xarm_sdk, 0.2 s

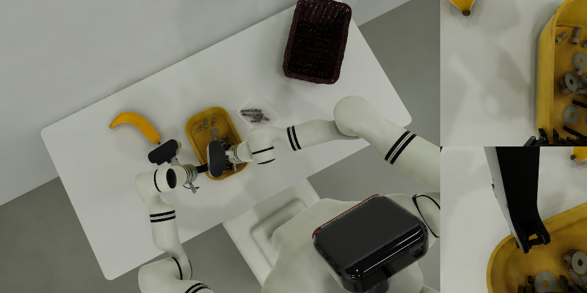R 320 85 22, 14 27 -95, 88 -47 -1, 40. L 318 158 49, -7 -29 -96, -8 -95 29, 9. Camera 273 122 1007, 9 -5 -99, -53 -85 0
right.set_servo_cartesian([320.4, 84.8, 21.9, -179.6, -17.7, 61.7])
right.set_gripper_position(568)
left.set_servo_cartesian([317.7, 158.5, 49.2, 163.0, 2.8, -5.6])
left.set_gripper_position(126)

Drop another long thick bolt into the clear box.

right.set_servo_cartesian([320.0, 85.0, 22.0, -179.6, -17.7, 61.8])
right.set_gripper_position(658)
left.set_servo_cartesian([317.8, 158.6, 49.1, 162.9, 2.8, -5.6])
left.set_gripper_position(70)
